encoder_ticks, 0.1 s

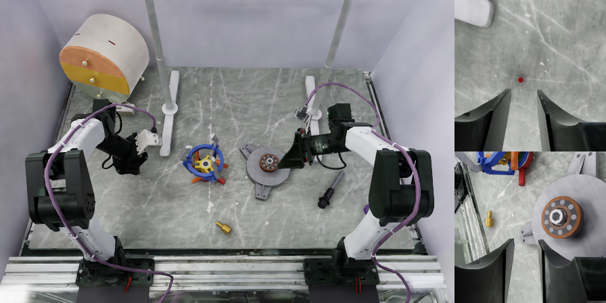R joints 1 98 58 -35 -64 -29, 292 -155 107, 10 90 -42, 67 -38 -64, 29. L joints 5 95 62 -52 29 79, 299 281 58, 11 -48 -87, -97 -26 2, 33. Camera -175 42 954, 51 -4 -86, -1 -100 4
2055,3162,2708,1645,1321,1723,29,2109,3131,2754,1457,2373,2946,33

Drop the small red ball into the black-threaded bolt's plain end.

2023,3142,2689,1650,1373,1757,30,2109,3131,2757,1457,2378,2946,34
